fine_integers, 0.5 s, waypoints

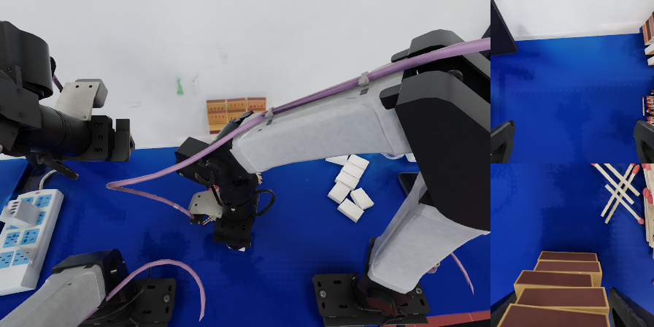R 123 11 46, -8 -1 -100, 97 -21 -7, 63. L 221 250 206, 55 1 -83, 1 -100 0, 88. Camera -86 7 546, 61 -2 -79, -3 -100 1
12283,1103,4589,-24153,-19462,1024,6326,22071,24980,20624,-30053,-153,-9032,8751

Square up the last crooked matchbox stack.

12142,1179,4547,-24076,-19402,1064,4628,22069,24978,20620,-30050,-124,-9029,8760
